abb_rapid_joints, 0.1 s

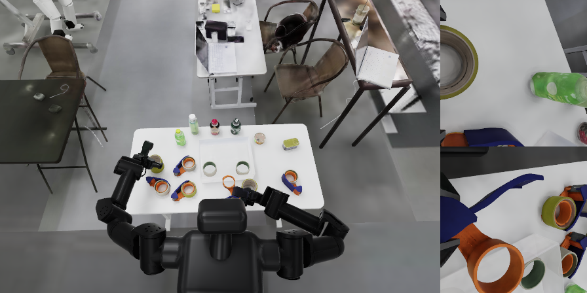R joints -24 -54 59 -128 -19 48 18, 345 -75 125, 30 54 -79, 95 -23 20, 44. L joints -37 50 -39 -68 35 41 -29, 561 419 105, 51 -26 -82, -44 -90 0, 107. Camera -100 -17 1474, 49 3 -87, 3 -100 -2
T_ROB_R: MoveAbsJ [-24.2,-54.2,58.7,-128.4,-19.3,48.2,17.5], vmax, fine, tool0;
T_ROB_R: g_MoveTo 43.7;
T_ROB_L: MoveAbsJ [-36.7,49.7,-38.5,-67.8,35.3,40.6,-29.0], vmax, fine, tool0;
T_ROB_L: g_MoveTo 106.6;

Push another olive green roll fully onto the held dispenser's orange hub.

T_ROB_R: g_MoveTo 0.0;
T_ROB_L: MoveAbsJ [-37.0,49.8,-38.3,-66.9,35.3,40.5,-29.2], vmax, fine, tool0;
T_ROB_L: g_MoveTo 106.5;
